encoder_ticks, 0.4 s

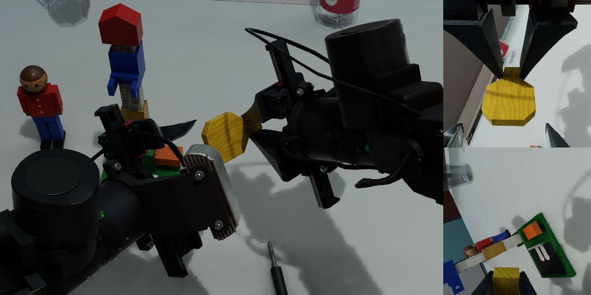R joints 31 96 61 -2 -13 84, 394 -31 143, 54 60 -60, -48 -36 -80, 18. L joints -44 91 32 47 -10 55, 339 24 153, 81 -54 -23, -48 -37 -80, 59. Camera -31 -29 623, 63 5 -77, 7 -100 0
2395,3144,2747,2030,1894,3009,18,1546,3083,2412,2584,1934,2672,59

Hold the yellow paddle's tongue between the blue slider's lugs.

2395,3144,2747,2030,1895,3009,0,1552,3166,2490,2579,1939,2673,60
